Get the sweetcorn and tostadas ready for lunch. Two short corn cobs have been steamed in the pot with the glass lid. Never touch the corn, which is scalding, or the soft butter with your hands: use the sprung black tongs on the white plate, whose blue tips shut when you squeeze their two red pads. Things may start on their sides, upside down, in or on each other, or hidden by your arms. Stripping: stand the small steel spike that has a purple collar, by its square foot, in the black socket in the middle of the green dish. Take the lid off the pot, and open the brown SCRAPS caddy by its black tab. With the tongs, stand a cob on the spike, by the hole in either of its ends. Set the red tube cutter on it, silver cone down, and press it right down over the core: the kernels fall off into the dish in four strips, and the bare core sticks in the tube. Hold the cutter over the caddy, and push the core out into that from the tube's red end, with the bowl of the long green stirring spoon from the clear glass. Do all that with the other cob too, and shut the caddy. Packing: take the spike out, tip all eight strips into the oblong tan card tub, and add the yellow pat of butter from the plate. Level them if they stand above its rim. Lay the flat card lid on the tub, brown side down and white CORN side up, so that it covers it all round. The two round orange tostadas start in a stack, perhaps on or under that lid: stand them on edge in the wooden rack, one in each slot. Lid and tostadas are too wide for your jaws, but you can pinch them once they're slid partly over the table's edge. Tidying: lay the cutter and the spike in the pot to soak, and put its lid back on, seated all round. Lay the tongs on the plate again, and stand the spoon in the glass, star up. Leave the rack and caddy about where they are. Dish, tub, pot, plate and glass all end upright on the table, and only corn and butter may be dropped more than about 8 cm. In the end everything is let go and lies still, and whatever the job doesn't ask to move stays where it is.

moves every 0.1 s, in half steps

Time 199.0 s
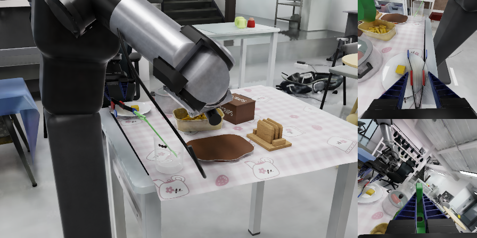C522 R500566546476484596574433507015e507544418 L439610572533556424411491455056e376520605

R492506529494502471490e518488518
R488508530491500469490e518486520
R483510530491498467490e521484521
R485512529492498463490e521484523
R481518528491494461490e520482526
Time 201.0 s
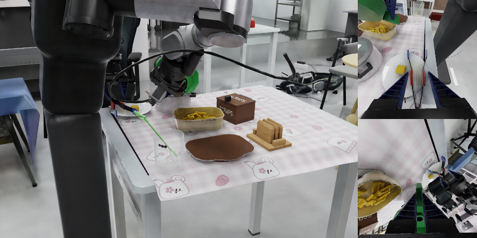C522 R480600541471579554413455521015e523517444 L439610572533556424411491455056e376520605

R499532436478456458490e505464526
R502528433479456462490e503464524
R508524431480454466490e502464522
R513522428477456469490e502466520
R515514429477458471490e500468521
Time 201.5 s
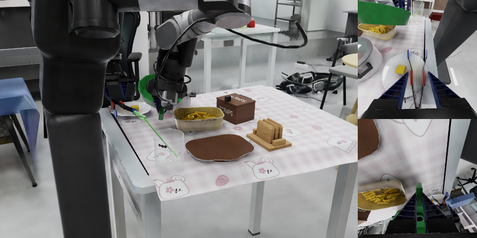C522 R482606523483595526402486487015e524509449 L439610572533556424411491455056e376520605

R518510433478458473490e499470517
R519506434479460477490e499472517
R520502438480464481490e497472513
R521500442482468482490e497474513
R519498451483472484490e497478511
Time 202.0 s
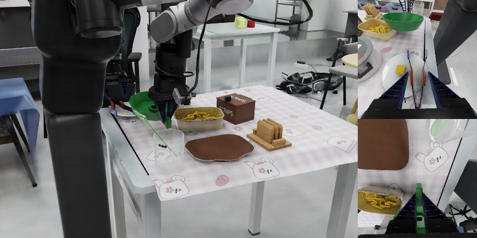C522 R487607507496600505411499455015e523502452 L439610572533556424411491455056e376520605

R519498455484476488490e497482511
R517496464487480491490e498484509
R516496468490484493490e498486507
R512496478492488494490e497490505
R509498487495494495490e499496504
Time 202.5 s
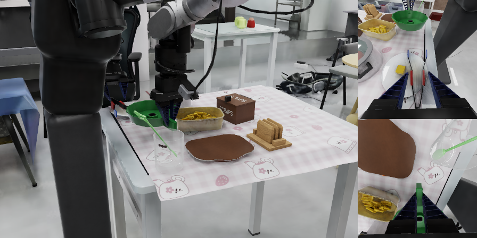C522 R490606499503600495419500442015e523499454 L439610572533556424411491455056e376520605

R505500496e499498502
hold
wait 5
R502522499
R502538499
R496530495
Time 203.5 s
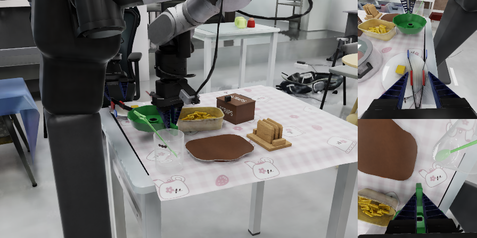C522 R490611499504600495419500441015e523502455 L439610572533556424411491455056e376520605

R497526497e504548484
R498528501e503556481
R494526500
R499520502
R498518499
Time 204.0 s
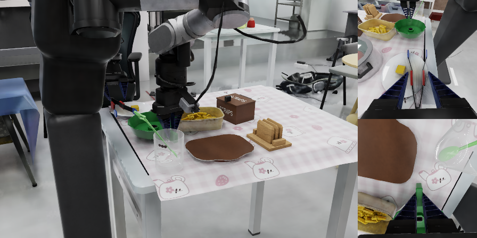C522 R490616499504600495419500441015e523511453 L439610572533556424411491455056e376520605

R498516499e499532488
R498516499e500536484
R498516501
R500512500
R498506501
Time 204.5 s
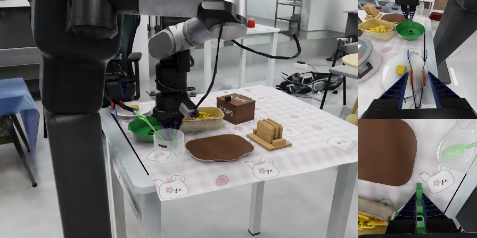C522 R490620499504600495419500442015e523516452 L439610572533556424411491455056e376520605

R498504499e498512494
R498502499e498510494
hold
hold
hold
R500500500500500500540
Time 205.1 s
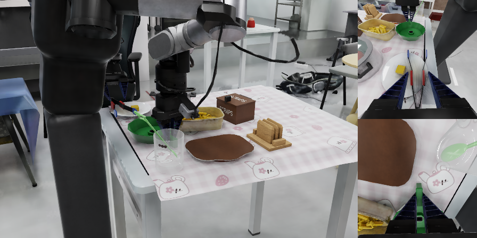C522 R490620498504600495419500441019e523517451 L439610572533556424411491455056e376520605

R500500500500500500540
R500500500500500500540
R500502500500500500540
R499502498500500500540
R499500498500500500528
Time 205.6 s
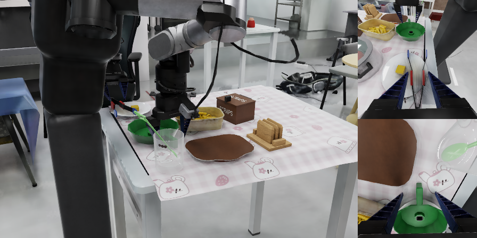C522 R490620499504600495419500441093e523517451 L439610572533556424411491455056e376520605

R499500498500500500511
hold
hold
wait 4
R507478504501502502500
R517456508503504503500
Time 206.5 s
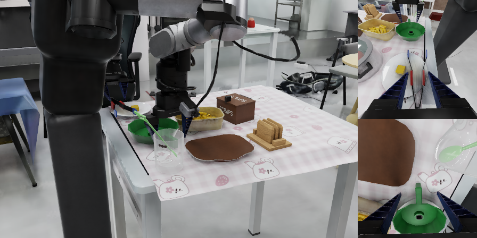C522 R491617498503600495418499442099e523516450 L439610572533556424411491455056e376520605

R541460528509510504500
R556476536512514505500
R567484537514516504500
R542490524509510502500
R541494522507510504500
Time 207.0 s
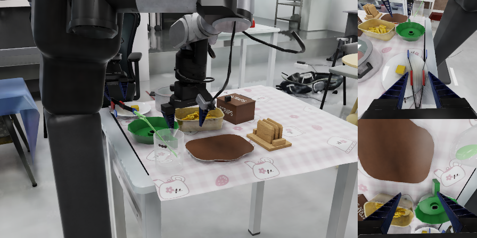C522 R503612505498600503413500450099e524511443 L439610572533556424411491455056e376520605

R548492530510512507500
R559492531511516503500
R542494524509512504500
R530508517507508504500
R523518514505506503500
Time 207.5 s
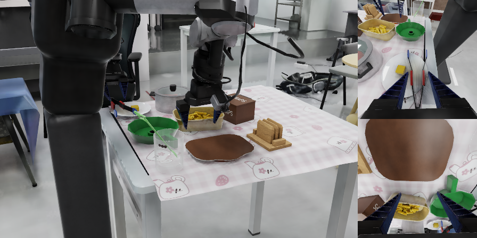C522 R513612511495599511409501459099e524512440 L439610572533556424411491455056e376520605

R515520510
R511514509502504501500
R510512507
R508512508502502501500
R508512508
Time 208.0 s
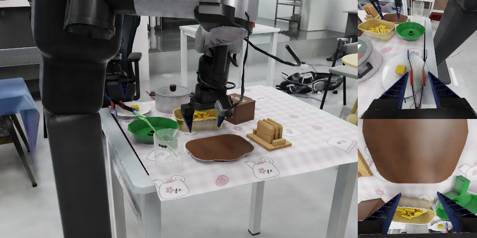C522 R516616512495599513408501461099e523515441 L439610572533556424411491455056e376520605

R508510506502502501500
R506510507
R504506505
R499502504
hold
